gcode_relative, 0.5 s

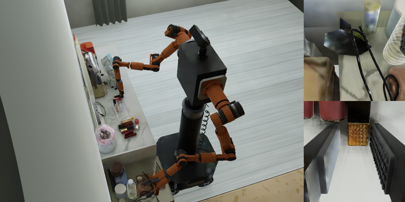R 416 -482 17, -5 0 -100, 11 -99 0, 26. L 463 401 63, 73 3 -68, 1 -100 -3, 72. Base. Camera 651 1168 1839, -19 -63 -76, -96 29 0

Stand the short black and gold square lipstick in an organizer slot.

T1 G91 G1 X38.4 Y4.1 Z-0.3 A0.1 B0.1 C0.0 S28.6
